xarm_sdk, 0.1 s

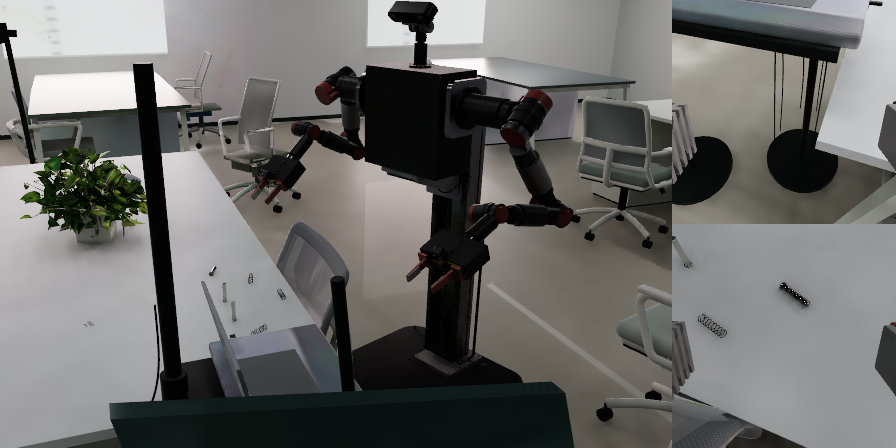R 356 -389 216, 78 3 -63, 1 -100 -4, 70. L 443 400 221, 93 -1 -36, -1 -100 1, 70. Base. Camera 1500 1319 868, -61 -71 -34, -76 65 0
right.set_servo_cartesian([355.6, -388.7, 215.7, -176.6, -50.8, -2.2])
right.set_gripper_position(850)
left.set_servo_cartesian([442.9, 399.7, 220.6, 178.3, -68.8, 1.2])
left.set_gripper_position(850)
base.move(0.0, 0.0, 0.0)

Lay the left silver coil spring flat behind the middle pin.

right.set_servo_cartesian([355.7, -388.7, 215.9, -176.5, -50.9, -2.3])
left.set_servo_cartesian([442.8, 400.0, 220.7, 178.2, -68.8, 1.3])
base.move(7.4, -6.4, 0.6)
